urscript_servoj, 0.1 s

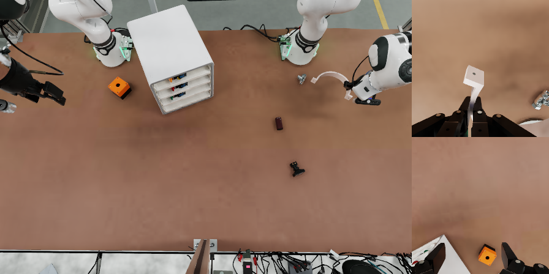R joints 8 4 0 -83 1 82 15, 540 -445 474, -6 0 -100, -11 -99 0, 78. L joints 5 -8 13 -149 16 120 14, 296 677 134, -38 7 -92, -12 -99 -3, 8. Camera 859 32 1049, -33 -2 -94, 0 100 -2
servoj([0.1421, 0.0625, 0.0003, -1.4491, 0.0157, 1.4352, 0.2615]) # right
rq_move(31) # right
servoj([0.0827, -0.1370, 0.2282, -2.6066, 0.2734, 2.0903, 0.2523]) # left
rq_move(232) # left

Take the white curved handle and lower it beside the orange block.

servoj([0.1558, 0.1124, 0.0118, -1.3952, 0.0454, 1.3897, 0.3272]) # right
rq_move(33) # right
servoj([0.0334, -0.2080, 0.1788, -2.6285, 0.1820, 2.0335, 0.1763]) # left
rq_move(254) # left
